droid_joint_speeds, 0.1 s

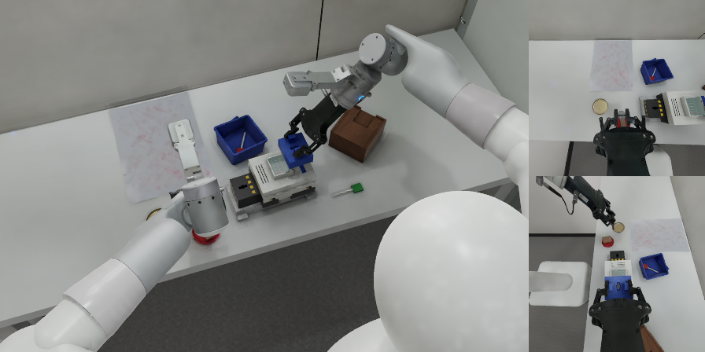R joints 90 22 -97 -46 50 12 72, 556 -20 184, -5 66 -75, 100 7 -1, 44. L joints -88 53 98 -109 -129 17 62, 527 216 150, 64 5 -76, 7 -100 0, 18. Camera -76 235 1119, 51 -15 -84, -28 -96 0

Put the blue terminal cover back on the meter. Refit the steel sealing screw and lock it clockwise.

[0.11, -0.29, -0.25, 0.07, 0.24, 0.10, -0.20, 1.00, -0.01, -0.01, 0.00, 0.01, -0.01, 0.01, 0.00, 1.00]
